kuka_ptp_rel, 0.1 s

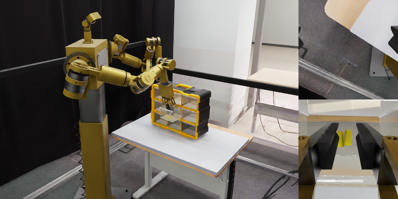R joints -20 100 48 -47 37 92 -1, 467 50 169, 17 24 -95, 82 -57 0, 21. L joints 33 49 -64 -115 -77 134 -70, 359 482 197, 4 -2 -100, 3 -100 2, 91. Camera 518 -1773 921, -10 93 -34, 99 11 0

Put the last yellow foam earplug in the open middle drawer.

R: PTP_REL {A1 1.28, A2 -0.16, A3 0.47, A4 -1.00, A5 0.58, A6 1.80, A7 0.35}
R: GRIP(21.3)
